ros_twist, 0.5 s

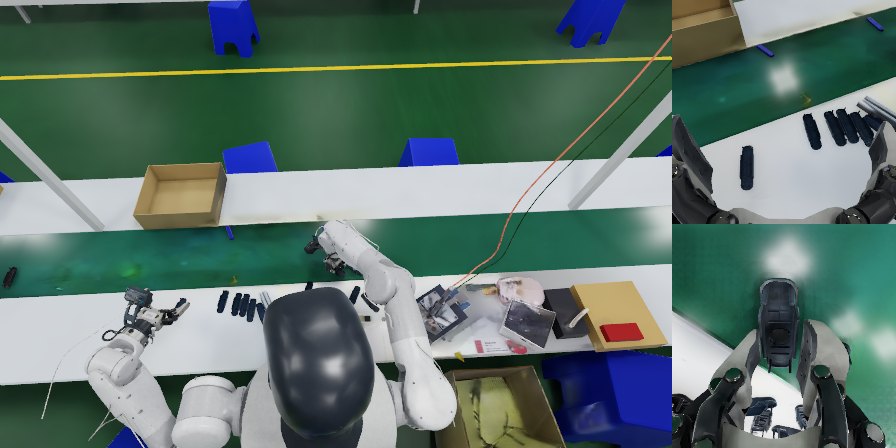R 535 -69 13, 1 0 -100, 76 -65 0, 29. L 351 451 247, 90 -34 -28, -35 -94 0, 126. Camera -102 -30 1280, 56 -3 -83, -6 -100 0

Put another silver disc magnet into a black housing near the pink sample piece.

right_twist: {linear: {x: -0.052, y: -0.043, z: 0.085}, angular: {x: -0.01, y: 0.01, z: 0.02}}
right_gripper: {position: 0.035}
left_twist: {linear: {x: 0.000, y: 0.000, z: 0.000}, angular: {x: 0.00, y: 0.00, z: 0.00}}
left_gripper: {position: 0.126}
